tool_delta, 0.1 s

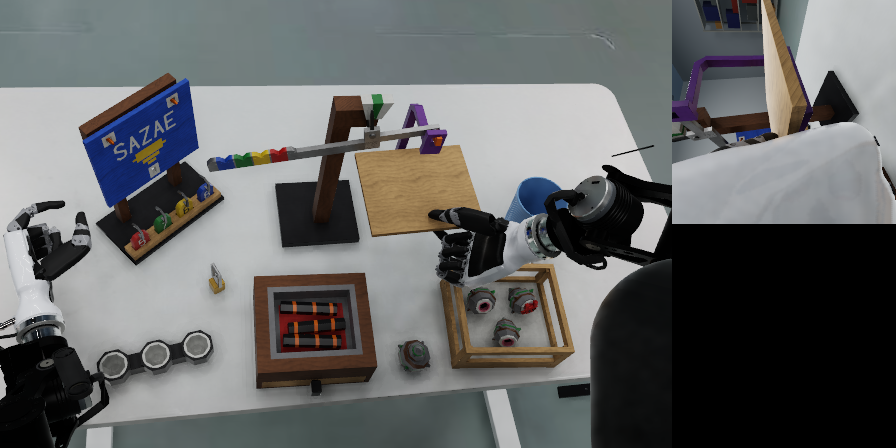R 228 739 456, -61 25 75, 15 97 -20, 6, tips -44 128 181, -48 159 200, -49 123 148, -68 130 137, -88 137 128. L -256 763 445, 44 -26 86, -88 8 47, 25, tips 36 113 189, 39 175 200, 43 125 148, 65 130 140, 85 134 133. Camera 850, 11 86 51, 99 -13 0

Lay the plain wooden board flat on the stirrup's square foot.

R500500500500500500494i500500500 L500500500500500500504t500501500
